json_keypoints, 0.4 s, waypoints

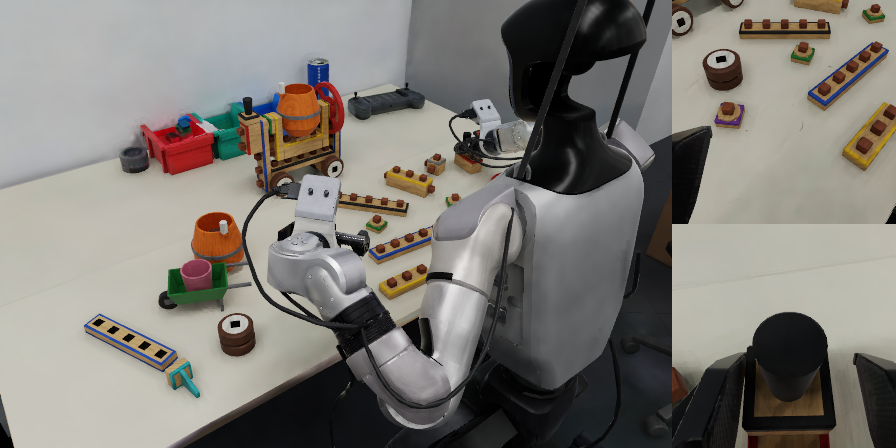R 439 -352 42, 84 -17 -51, -20 -98 0, 46. L 195 201 172, 58 -74 -36, -79 -62 0, 82. Camera -325 574 625, 67 -49 -57, -59 -81 0
{"right": {"points": [338.2, -331.3, 103.3, 445.8, -319.4, 41.9, 432.6, -384.4, 41.9]}, "left": {"points": [125.9, 289.4, 214.3, 154.7, 169.5, 171.8, 235.3, 232.6, 171.7]}}

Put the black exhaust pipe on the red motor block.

{"right": {"points": [338.6, -330.8, 104.7, 446.0, -316.4, 43.5, 434.3, -381.0, 43.1]}, "left": {"points": [125.9, 288.7, 215.3, 154.8, 169.0, 172.2, 235.2, 232.4, 171.8]}}
